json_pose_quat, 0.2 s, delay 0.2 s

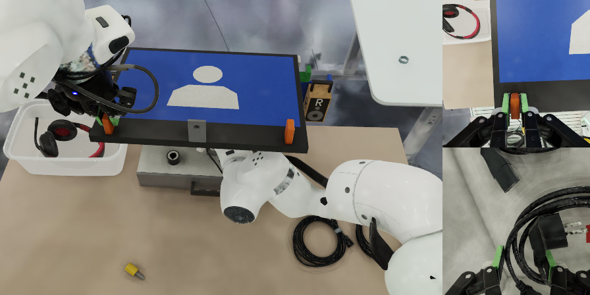R 737 -97 148, 97 -4 -22, 21 -24 95, 51. L 468 160 464, 21 -1 -98, -4 -100 0, 13. Camera 24 -54 1009, 58 2 -82, 3 -100 0
{"right": {"position": [0.737, -0.097, 0.148], "rotation": [0.395, 0.624, 0.471, 0.483], "gripper": 0.051}, "left": {"position": [0.468, 0.160, 0.464], "rotation": [0.003, 0.994, -0.020, 0.106], "gripper": 0.013}}

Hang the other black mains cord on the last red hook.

{"right": {"position": [0.737, -0.096, 0.147], "gripper": 0.066}, "left": {"rotation": [0.002, 0.994, -0.020, 0.106], "gripper": 0.000}}
